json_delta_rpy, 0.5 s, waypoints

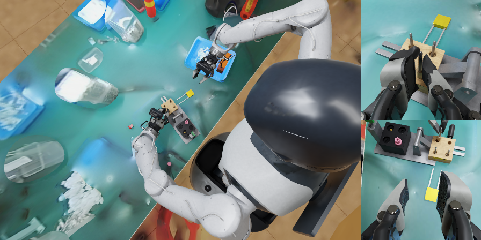R 396 -167 241, 1 82 -58, 100 -1 0, 35. L 447 27 81, 17 -96 -24, -98 -18 2, 3. Camera 215 203 1179, 12 -16 -98, -77 -63 1

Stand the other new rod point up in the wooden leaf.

{"right": {"position": {"x": 0.0, "y": -0.1, "z": -0.1}}, "left": {"position": {"x": 1.3, "y": -1.1, "z": -0.1}, "rotation": {"roll": -0.3, "pitch": -0.1, "yaw": 0.0}, "grip": 0.00}}
